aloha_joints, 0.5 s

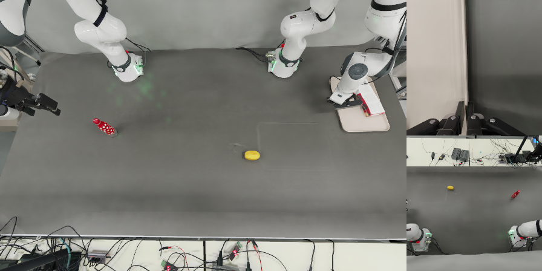R joints 10 9 36 -157 71 167 -26, 268 280 23, -8 34 -94, 3 -94 -34, 8. Camera 836 -481 1043, -34 -4 -94, -1 100 -4
[0.172, 0.157, 0.628, -2.742, 1.240, 2.919, -0.451, 0.09]

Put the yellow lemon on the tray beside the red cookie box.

[0.173, 0.116, 0.619, -2.755, 1.196, 2.887, -0.405, 0.24]
